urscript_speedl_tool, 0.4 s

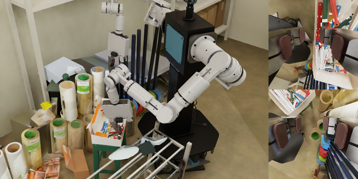R -123 1100 1791, -9 99 -10, -71 1 70, 68. L -61 1281 1427, 16 96 25, -98 13 13, 52. Camera 1755, 0 56 83, 100 0 0

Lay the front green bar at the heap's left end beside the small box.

speedl(in_tool([0.000, 0.000, 0.000, 0.00, 0.00, 0.00]), a=5) # right
rq_move(77) # right
speedl(in_tool([0.028, -0.020, -0.073, 0.00, 0.00, 0.00]), a=5) # left
rq_move(126) # left
